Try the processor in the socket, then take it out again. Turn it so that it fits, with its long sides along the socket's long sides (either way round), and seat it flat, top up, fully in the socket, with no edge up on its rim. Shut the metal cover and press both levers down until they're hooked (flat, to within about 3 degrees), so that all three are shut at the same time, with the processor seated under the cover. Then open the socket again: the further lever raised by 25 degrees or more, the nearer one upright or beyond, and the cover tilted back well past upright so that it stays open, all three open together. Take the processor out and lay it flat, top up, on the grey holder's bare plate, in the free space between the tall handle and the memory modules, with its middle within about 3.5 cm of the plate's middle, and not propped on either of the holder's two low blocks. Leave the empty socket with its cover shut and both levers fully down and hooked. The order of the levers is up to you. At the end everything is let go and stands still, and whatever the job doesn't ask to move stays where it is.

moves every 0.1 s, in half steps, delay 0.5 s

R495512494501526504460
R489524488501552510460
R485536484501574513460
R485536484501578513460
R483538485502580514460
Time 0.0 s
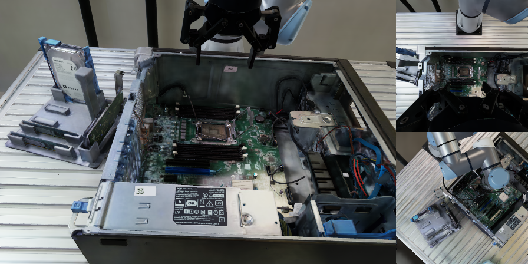C546 R514568357499599515600501499088

R482536484502580514469
R482538484502578514484
R484538483501580513500
R484538483504580513500
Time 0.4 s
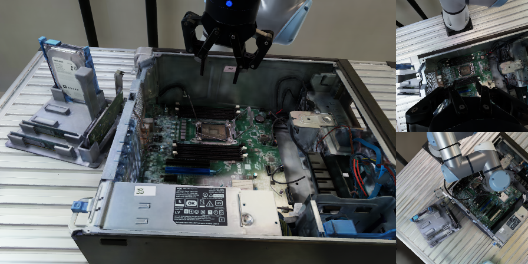C546 R512574355498599516592508461045

R484536483502580514500
R482538484502576514500
R482538484501576513500
R487552495503554509500
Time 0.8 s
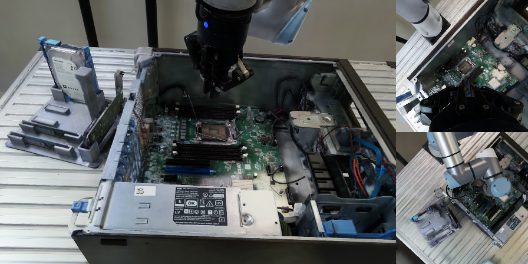C546 R509579352498598518565515426014

R494562503500534506500
R497560508500512503500
R498548507500506500500
R498524504
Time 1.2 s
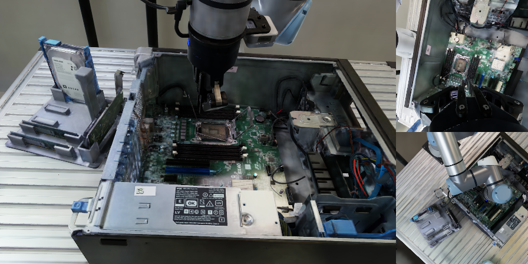C546 R506587349500598521514520403014

R500510503
hold
hold
hold
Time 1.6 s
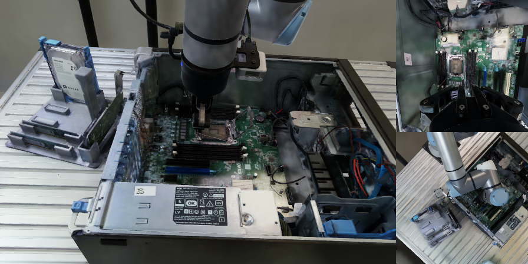C546 R505597350500598521498521402014

R500510503
R500520506
R500528506
R500528506
R500518503
R500508503
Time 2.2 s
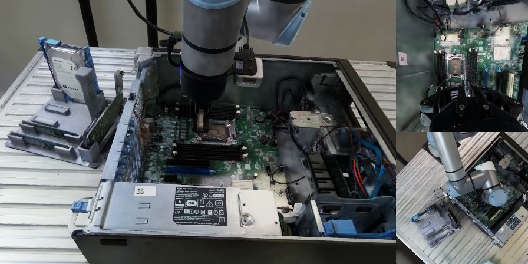C546 R505599350501598521498521402014

hold
hold
R500500500500500500486
R500500500500500500486
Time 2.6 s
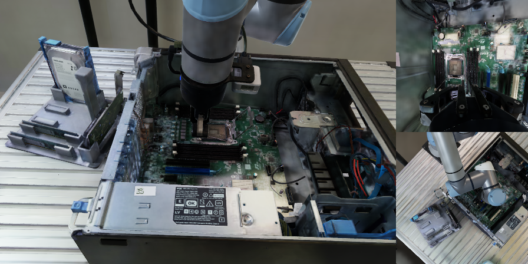C546 R505604351501598521498521402014

R500500500500500500487
hold
hold
hold
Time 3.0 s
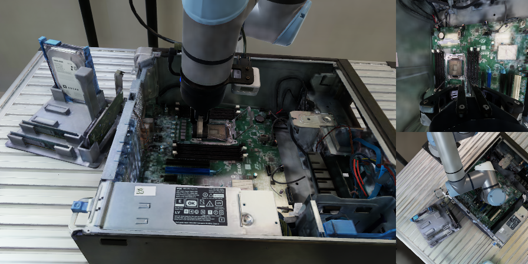C546 R505604351501598521498521402014

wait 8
R503494500
R507488499
R513480496
R517476495
R513482496
R516482496
R517482495
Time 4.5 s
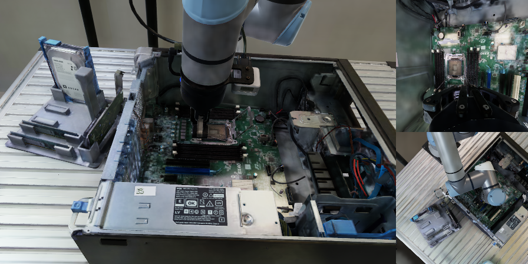C546 R506603351501598521498521402003

R516484496
R517486498
R521484496
R518486496
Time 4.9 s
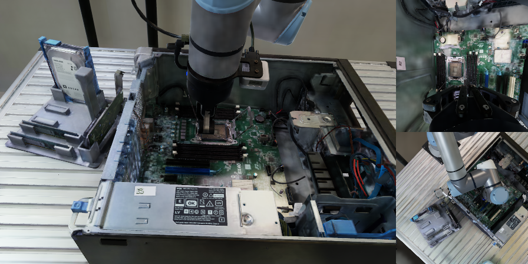C546 R508600350501598521498521402003

R520488498
R523488498
R521488499
R521490499
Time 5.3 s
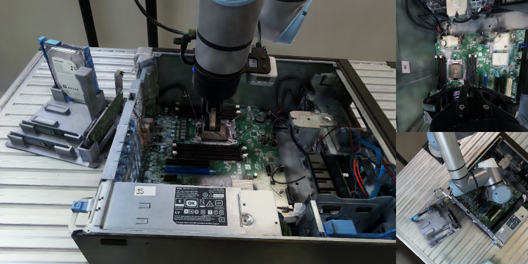C546 R511597350501598521498521402003

R521492499
R523492498
R521494499
R521496499
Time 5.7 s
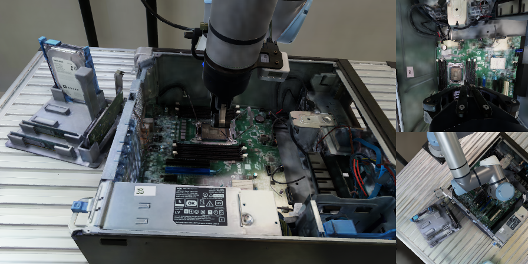C546 R515594349501598521498521402003

R523496501
R518498499
R517498500
R517500500
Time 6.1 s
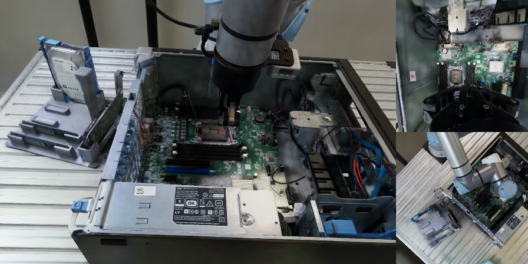C546 R517593349500598521498521402003

R517500500
R517500500
R516500502
R513502502
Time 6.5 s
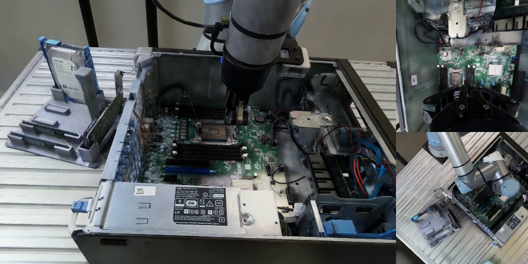C546 R521592348500598521498521402003

R508502500
R504502502
R504502502500500500514
R504502502500500500512
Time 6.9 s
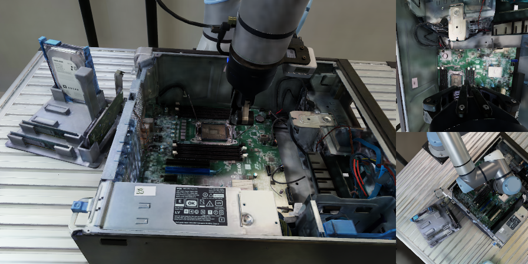C546 R523592348500598521498521402003

R504502502500500500512
hold
R500488494
R500476494
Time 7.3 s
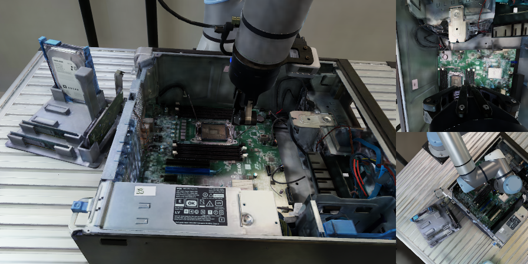C546 R523592348500598521498521402003

R499470493
R500482497
R500492497
hold
hold
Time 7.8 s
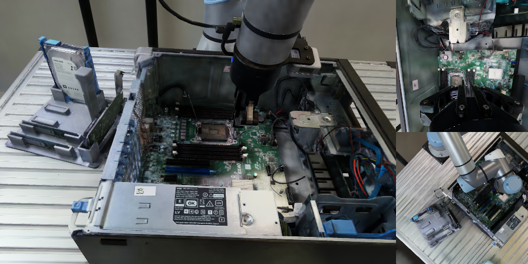C546 R524591348500598521498521402014

R496488498500500500540
R493478498500500500540
R482448498500500500540
R473426501500500500540
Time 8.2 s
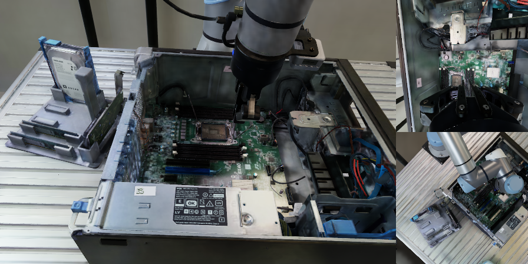C546 R524589348500598521498521402014

R457406507499496501540
R450402517497490500536
R438422542496476498525
R432444562494464497513
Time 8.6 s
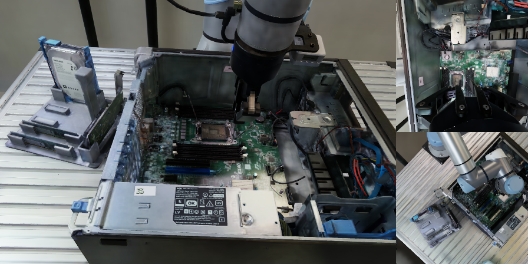C546 R523586348501598521498521402034

R424476588492448497500
R421490600489440497500
R418500608487436495500
R416500607487436495500
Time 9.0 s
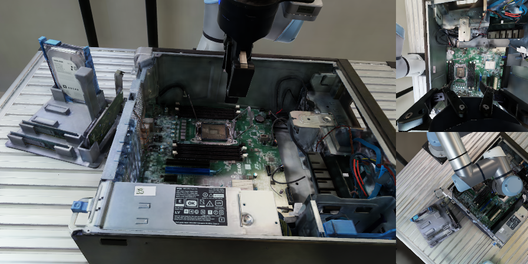C546 R514568351500598520504520402087

R416500607487436495500
R418500608489436497500
R419502607490436495500
R423502602490440495500
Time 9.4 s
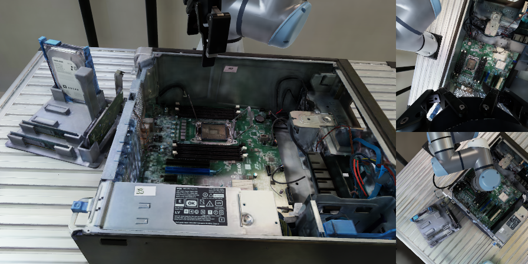C546 R502565366496599514535514407088

R450502566493460496500
R459516555493468498500
R460532551494468497500
R459568547493470498500
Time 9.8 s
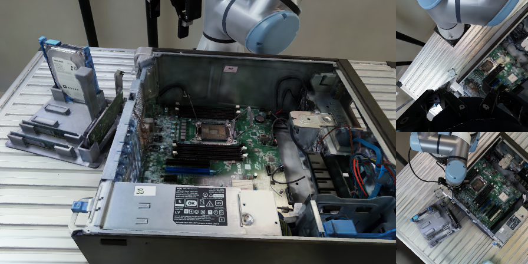C546 R486565385495600504569506428088

R472590523496480498500
R489614503499492499500
R493620496
R499618493
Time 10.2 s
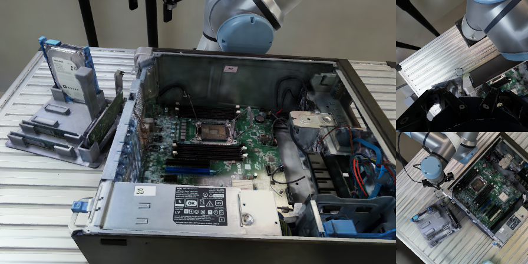C546 R476567398497600498586502450088

R499610496
R499594499
R501586499
R503562500
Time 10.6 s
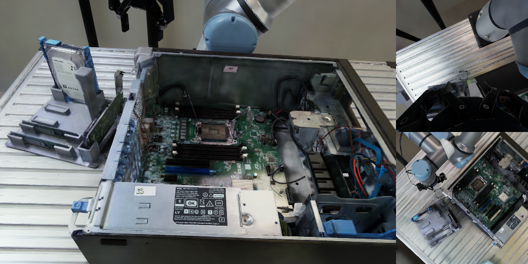C546 R471583403498600496592500460088

R503546500
R500520500
R500510500
hold
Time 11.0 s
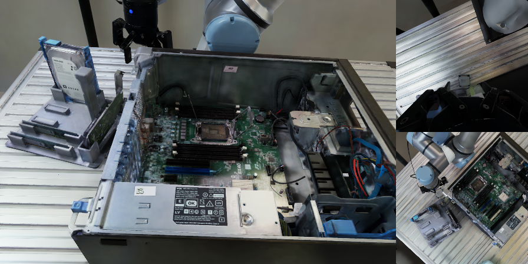C546 R471604402499600496592500460088

hold
R495516494503494500471
R490534487507488499471
R492542486509488497472
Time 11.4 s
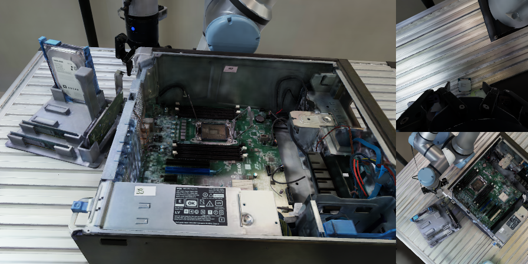C546 R471610402499600496592499460088

R495538489506492497487
R495524494
R499518496
R503508500
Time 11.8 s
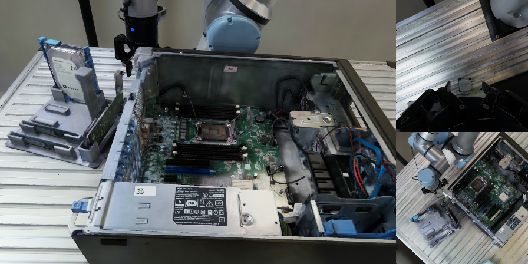C546 R470612401499600497593500463071

R503504500
hold
hold
hold
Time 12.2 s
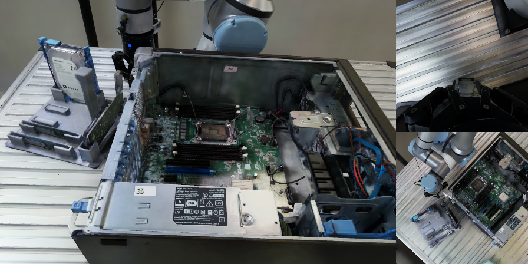C546 R469618399500600500594500467058

R500502500500500500477
R500502500500500500477
R500500500500500500479
R500500500500500500494
R500500500500500500494
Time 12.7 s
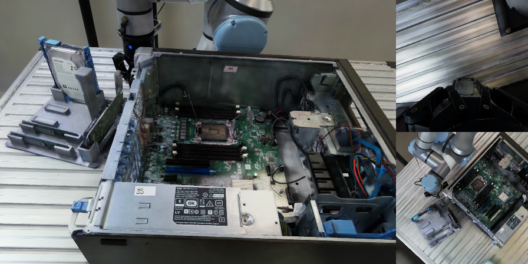C546 R469618399500600500594500467058

R499500501500500500494
hold
hold
hold
